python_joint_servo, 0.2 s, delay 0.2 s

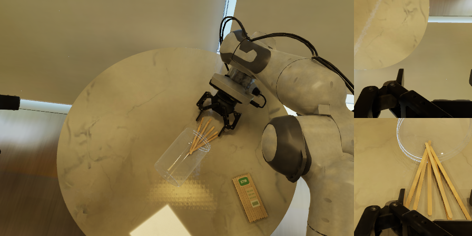R joints 3 60 8 -73 24 89 30, 523 -95 13, -68 41 -60, 53 85 -2, 87. L joints 2 -63 8 -161 4 126 5, 349 366 399, 46 0 -89, 0 100 0, 88. Camera 70 -48 969, 45 6 -89, 13 -99 0
right.servo_j([0.047, 1.053, 0.137, -1.282, 0.415, 1.561, 0.531])
right.gripper.move(0.087)
left.servo_j([0.026, -1.091, 0.145, -2.803, 0.066, 2.202, 0.079])
left.gripper.move(0.088)

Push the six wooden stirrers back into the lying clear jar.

right.servo_j([0.054, 1.058, 0.133, -1.311, 0.412, 1.612, 0.501])
right.gripper.move(0.079)
